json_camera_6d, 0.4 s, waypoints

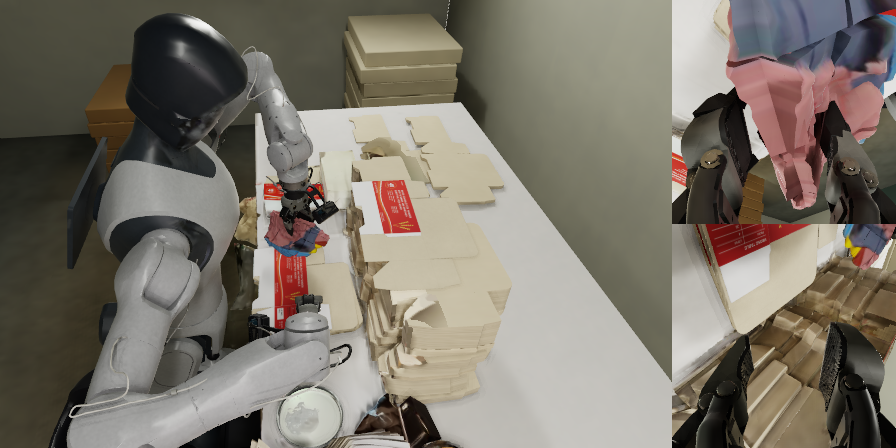R -59 194 1049, -5 -5 100, -4 -100 -5, 49. L -110 9 1350, 2 78 63, -65 49 -58, 45. Camera 996, 0 -78 -63
{"right": {"position": [-0.059, 0.194, 1.049], "rotation": [-0.998, 0.041, -0.047, -0.039, -0.998, -0.051], "gripper": 0.049}, "left": {"position": [-0.110, 0.009, 1.350], "rotation": [0.758, 0.395, -0.519, -0.652, 0.486, -0.582], "gripper": 0.045}}

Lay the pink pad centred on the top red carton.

{"right": {"position": [-0.059, 0.194, 1.049], "rotation": [-0.998, 0.041, -0.048, -0.039, -0.998, -0.050], "gripper": 0.050}, "left": {"position": [-0.092, 0.081, 1.294], "rotation": [0.627, 0.488, -0.607, -0.779, 0.398, -0.484], "gripper": 0.002}}
